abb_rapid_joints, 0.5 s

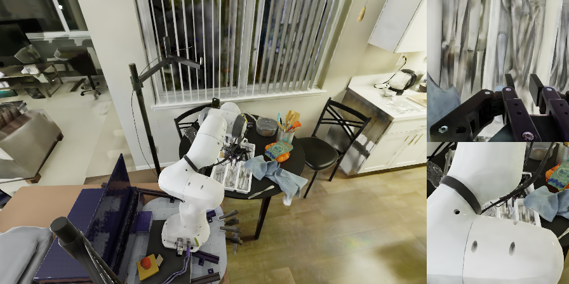R joints 63 59 3 -88 -8 135 -7, 558 -257 100, -22 4 -97, 18 98 0, 24. Camera -489 -61 1211, 76 -4 -65, -5 -100 0
MoveAbsJ [63.4,59.2,3.0,-88.0,-8.0,135.4,-6.8], vmax, fine, tool0;
g_MoveTo 24.2;

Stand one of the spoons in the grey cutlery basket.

MoveAbsJ [63.2,59.6,3.2,-87.5,-7.9,135.0,-7.0], vmax, fine, tool0;
g_MoveTo 24.4;
